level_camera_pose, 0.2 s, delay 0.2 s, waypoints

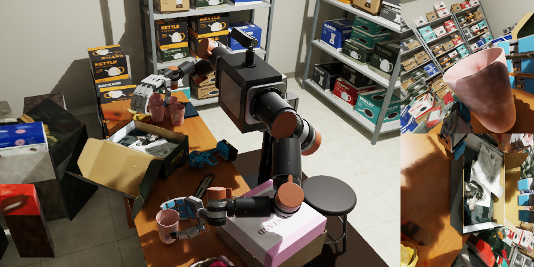R -243 1054 1811, 0 99 -16, 87 7 49, 126, tips -102 -37 149, -153 -186 136, -124 -204 134, -97 -224 130. L -127 1215 1077, -91 10 -40, -40 1 91, 68, tips -101 50 143, -120 148 144, -85 152 141, -49 153 133. Camera 1305, 0 56 83, 100 0 0
R439764703500599484587507549126t500500500i500500500m500500500r500500500 L468804519409510460460501591068t500500500i500500500m500500500r500500500

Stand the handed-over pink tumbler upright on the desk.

R439764703500599485587507549128t499500500m500501500 L468806519409514460460500592067t499500500m501499500
